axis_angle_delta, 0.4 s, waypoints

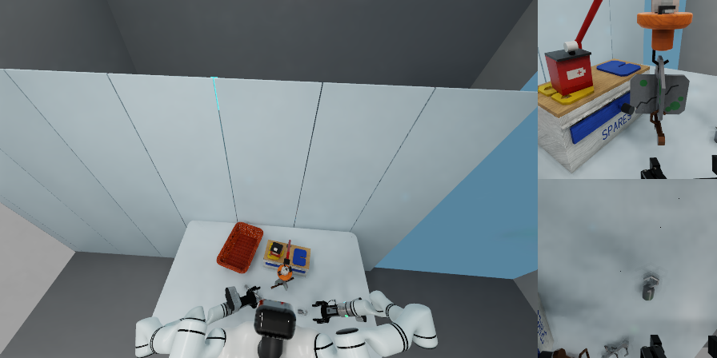R 175 -227 128, 3 69 -72, -100 4 0, 53. L 240 52 124, 45 -77 -45, -86 -51 0, 62. Camera -67 14 1340, 68 2 -73, 5 -100 2

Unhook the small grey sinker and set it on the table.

right position: 2.3 5.0 -10.5; rotation: 0.60 -0.07 0.79 0.9; gripper: 3.6
left position: 0.0 0.0 0.0; rotation: -0.64 -0.36 -0.68 0.1
